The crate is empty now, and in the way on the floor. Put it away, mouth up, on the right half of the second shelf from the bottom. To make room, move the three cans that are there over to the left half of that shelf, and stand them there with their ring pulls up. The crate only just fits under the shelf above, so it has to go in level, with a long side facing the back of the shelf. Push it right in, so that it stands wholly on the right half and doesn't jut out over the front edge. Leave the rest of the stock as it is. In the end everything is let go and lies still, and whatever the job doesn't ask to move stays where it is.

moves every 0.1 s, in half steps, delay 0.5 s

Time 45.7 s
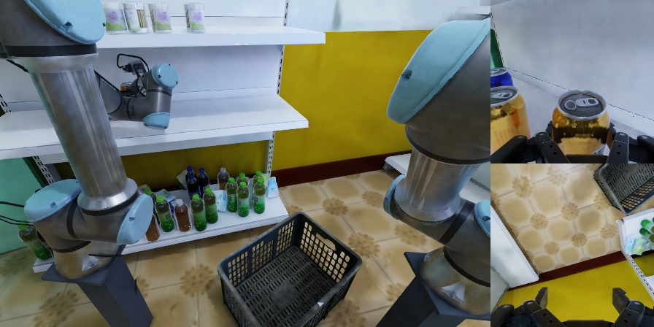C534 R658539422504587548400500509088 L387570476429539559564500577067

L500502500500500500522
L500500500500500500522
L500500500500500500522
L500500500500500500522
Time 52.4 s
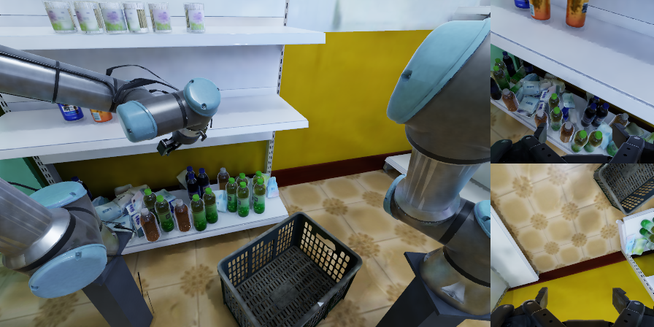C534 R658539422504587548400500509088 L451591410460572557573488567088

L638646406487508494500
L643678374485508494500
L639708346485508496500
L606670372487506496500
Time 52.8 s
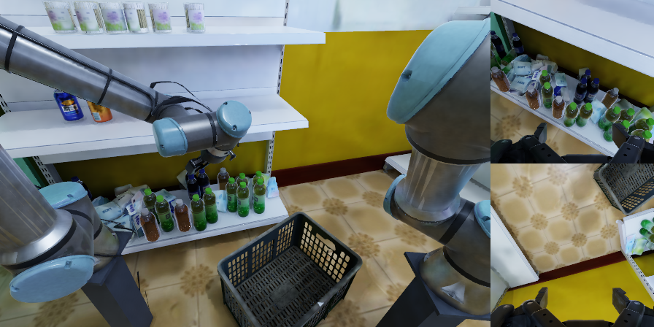C534 R658539422504587548400500509088 L472606404466577554575488565088

L600700343486506498500
L568650382490504499500
L561678357489504501500
L548702337489504501500
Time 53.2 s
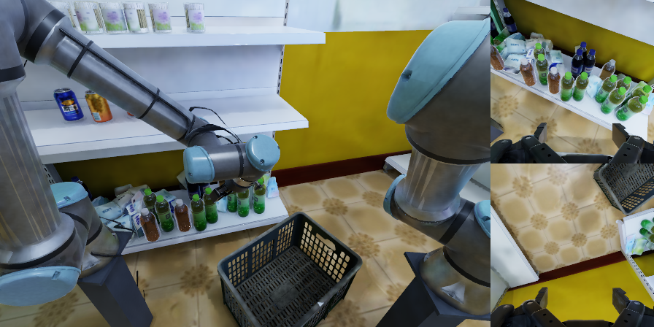C534 R658539422504587548400500509088 L490626391470581550577490562088

L536666365491502502500
L523682353491502502500
L506684352491502504500
L493682353491502504500
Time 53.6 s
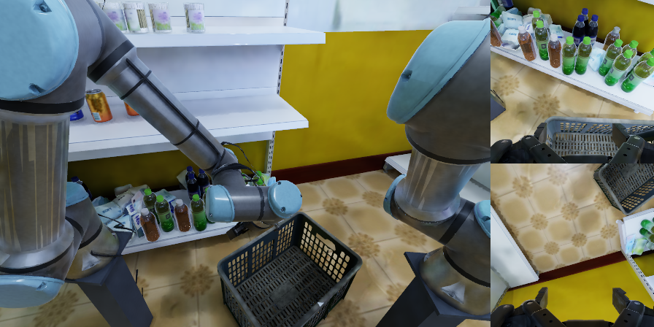C534 R658539422504587548400500509088 L502648374472584546579493561088

L485666367493502504500
L483630398495502503500
L488586432
L492550460
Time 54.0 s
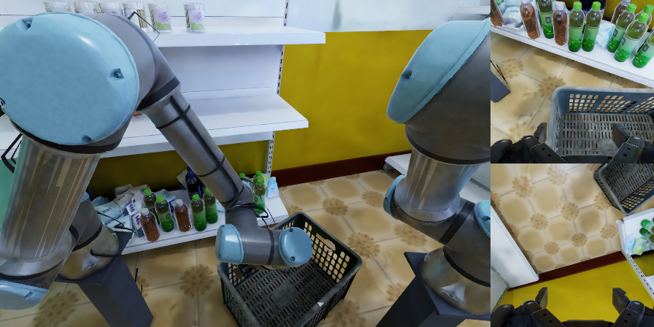C534 R658539422504587548400500509088 L507669357472586543580496560088

L497526481
L500514492
L501508496
L502504499
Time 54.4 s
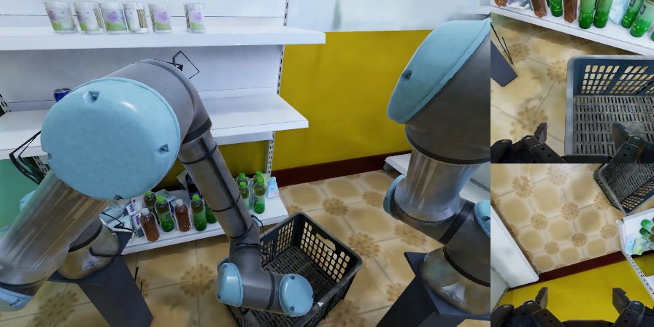C534 R658539422504587548400500509088 L506688341471587541580499560088

hold
hold
hold
hold
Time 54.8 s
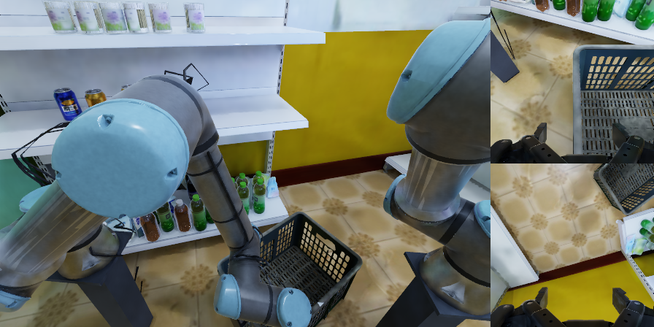C534 R658539422504587548400500509088 L505693338471587541580499559088

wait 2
R501506502
R506520514
R511544528500496500500
R516576546498494499500
R516608563499490498500
R512638576497488497500
R502666584497486497500
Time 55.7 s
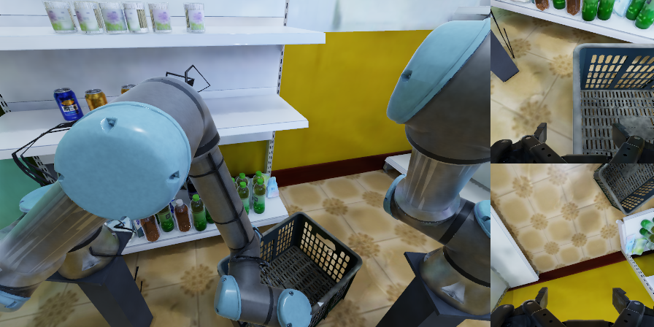C534 R658540422504587548400500509088 L505694337471587540580499559088

R487690584497486497500
R470708579497486497500
R450720567499484498500
R432724551499484498500
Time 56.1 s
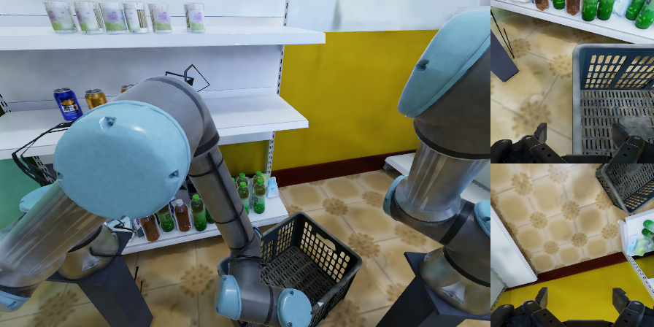C534 R660547427504588548400500507088 L505693338471587540580499559088

R418718535499484498500
R406708515499484496500
R402690500499486496500
R404668486499486496500
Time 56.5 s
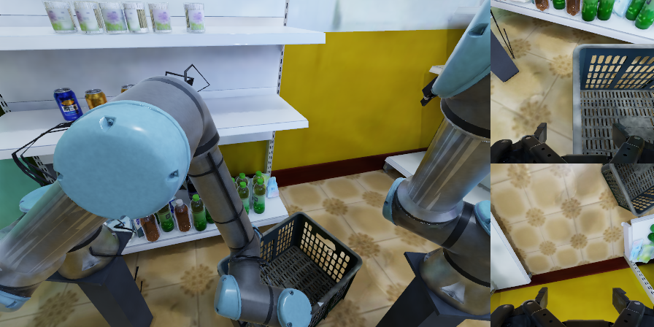C534 R659569437502588547400502501088 L505693338471587541580499559088

R413642478499488498500
R426612473499490498500
R444580476499492498500
R463550483
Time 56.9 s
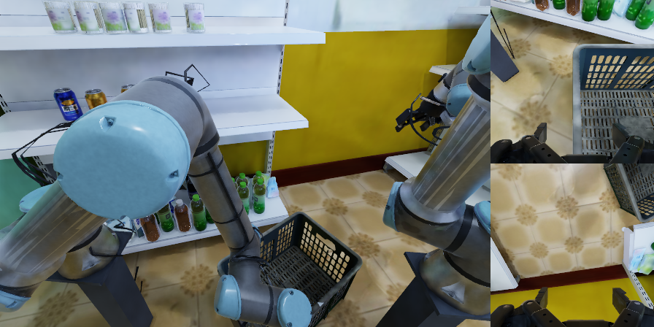C534 R651595442500588547400503495088 L505693338471587541580499559088

R480528490
R489514495
R495508496
R499504498
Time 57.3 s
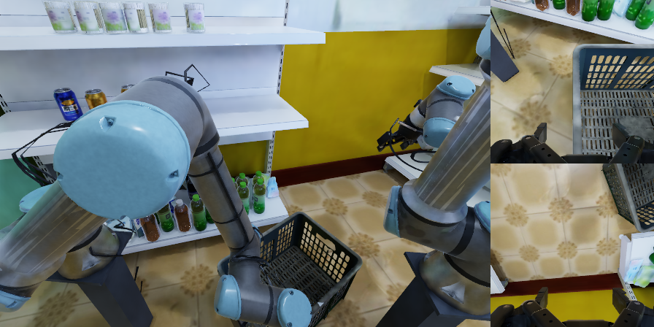C534 R640613440499588547401504489088 L505693338471587541580499559088

hold
hold
hold
hold
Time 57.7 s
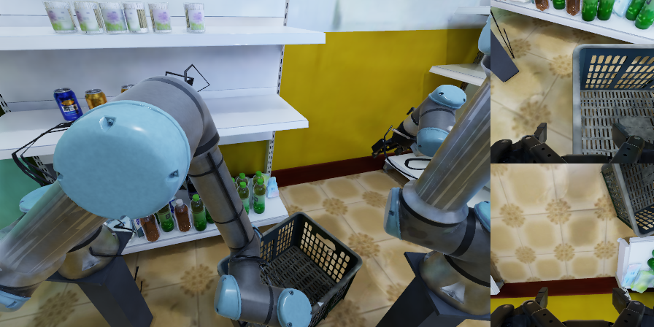C534 R637617439498589546401505488088 L505693338471587541580499559088

R498504501
R495516505500498500500
R487536511498494501500
R479560515496490501500
R468584518496486501500
R458610517494480500500
R445632512492476500500
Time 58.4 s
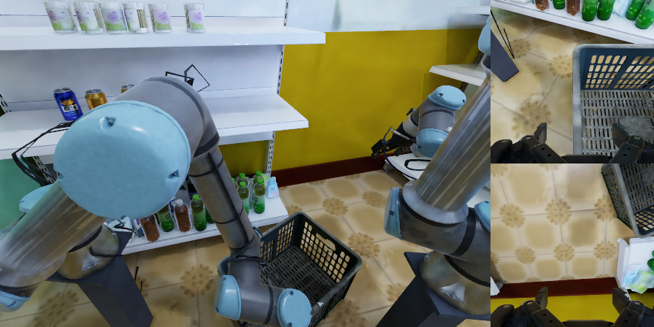C534 R637618439499589546401505487088 L505693338471587541580499559088

R432652504492474500500
R421668492490470499500
R413680478490468499500
R406686459488466499500
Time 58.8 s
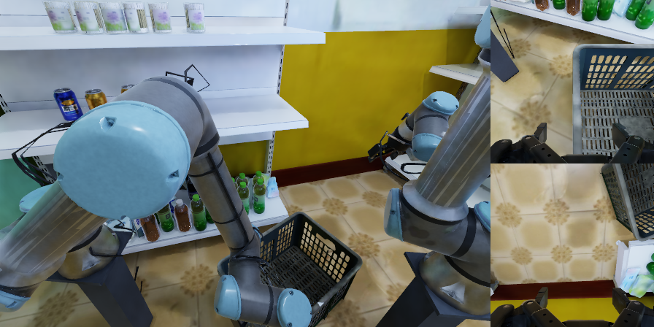C534 R635624440497589545401504484088 L505693338471587541580499559088

R400686441488466497500
R399682424488466497500
R399674409488466497500
R402662398490468497500
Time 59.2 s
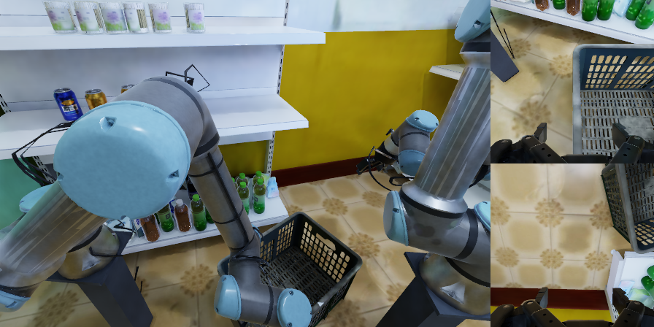C534 R627642441492591541404504474088 L505693338471587541580499559088

R408646389490470497500
R419628388490472497500
R429610391492474498500
R441590400492478498500
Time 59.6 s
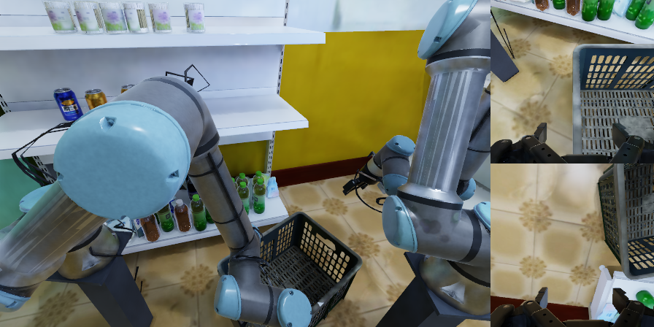C534 R616664435488593535408503460088 L505693338471587541580499559088

R453570416494482498500
R468550437496486499500
R480530459498490499500
R488518476
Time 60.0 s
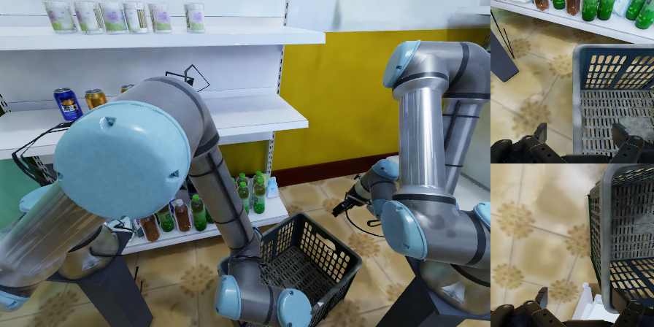C534 R605682423485594530414502449088 L505693338471587541580499559088

R493508488
R495504495
R497502497
hold
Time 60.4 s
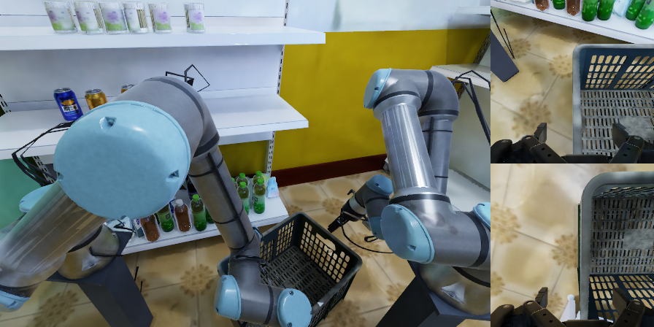C534 R599691413483595526419501442088 L505693338471587541580499559088

hold
hold
hold
hold
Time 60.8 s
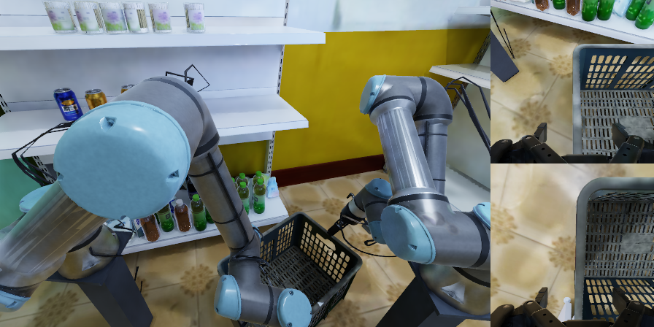C534 R598693411483595525420502440088 L505693338471587541580499559088

hold
R499510504500502500465 L496510505500500500465
R496522505500502500465 L493520510500500500465
R495532509500502500465 L489530516500500500465
R495538511 L484538518
R495540511500500500474 L484540520500500500480
R495540511500500500488 L484540518500500500494
R495538511 L484538518
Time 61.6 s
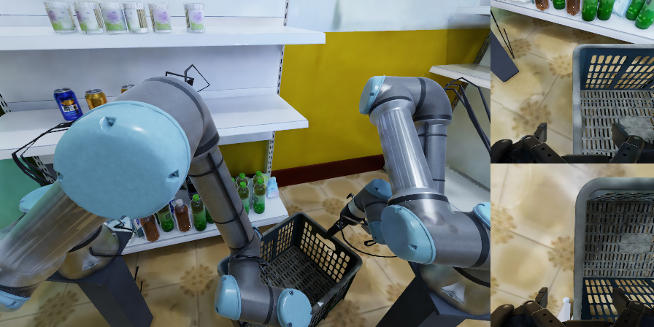C534 R597693410483595525420501440088 L505694338471587541580499559088

R496528507 L488528513
R496526507 L488526513
R498524508 L490524512
R498524508 L490524512
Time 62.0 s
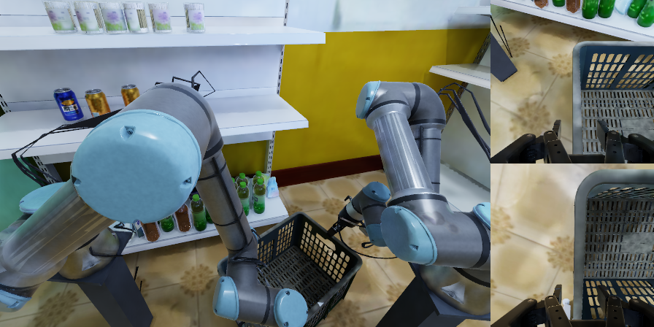C534 R596697411483595525420501441053 L504698339471587540580499559053

R498522508 L490522512
R498522508 L490522512
R498520506 L490520512
R498518506 L491518510
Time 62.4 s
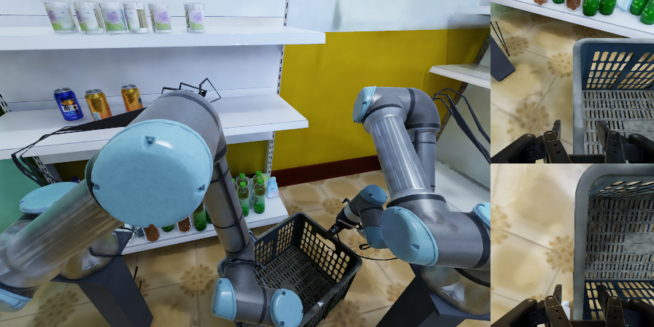C534 R596701412482595525420501440053 L502701341471587540580499559053

R498516506 L491518510
R498516506 L492516508
R499514504 L492514508
R499514504 L494512507
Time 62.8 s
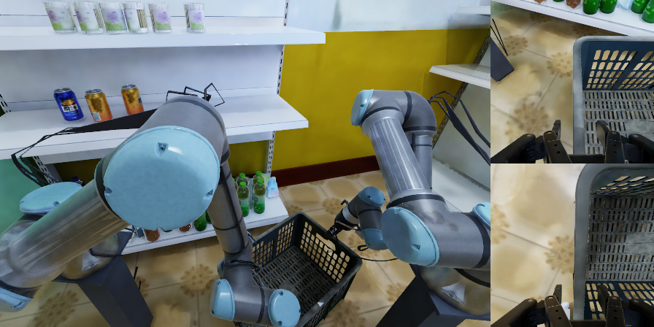C534 R595704413482595525420501440053 L502704342471587540580499559053

R499512504 L494512507
R499510504 L494510507
R501510504 L494510507
R501508504 L495508505
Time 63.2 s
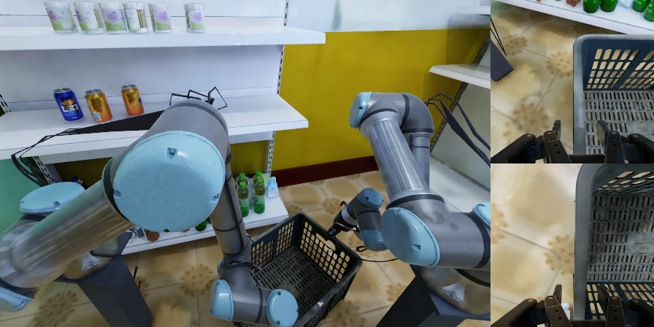C534 R595706413482595525420501440053 L501706343471587540580499559053

R501508504 L495508505
R501508504 L495508505
R499508502 L495508505
R499508502 L495508505
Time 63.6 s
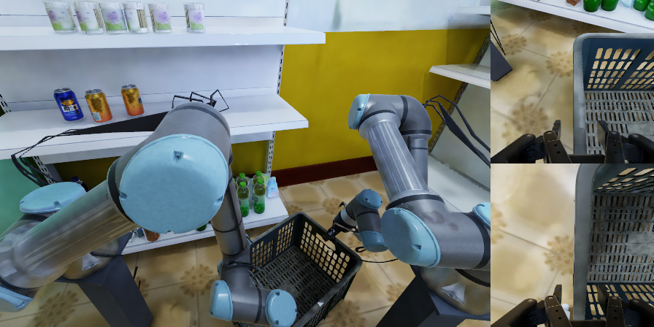C534 R595707414482595525420501440053 L500707344471587540580499559053

R499508502 L495508505
R499508502 L495508505
R501508504 L495508505
R501508504 L495508505
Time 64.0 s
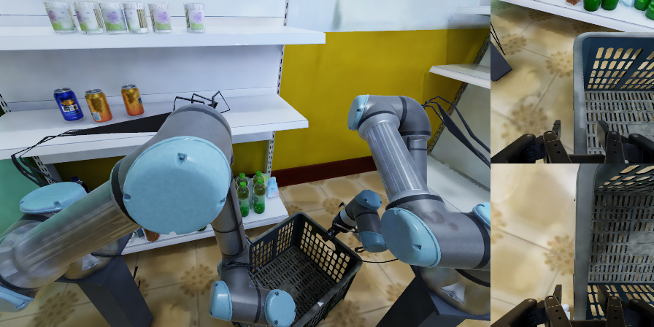C534 R595708414482595525420501440053 L500708344471587540580499559053

R501506502 L496506505
R501504502 L497504503
L497502503
L497502503
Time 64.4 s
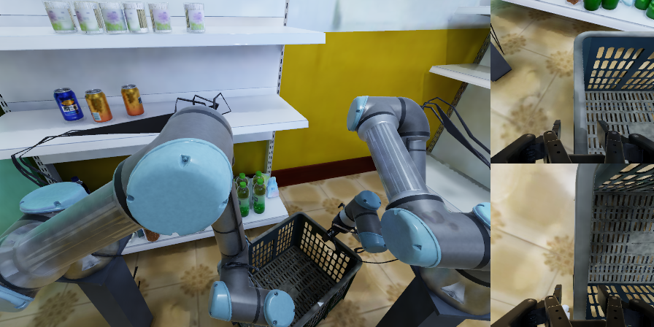C534 R594709414482595525420501440053 L500709345471587540580499559053

hold
hold
hold
hold
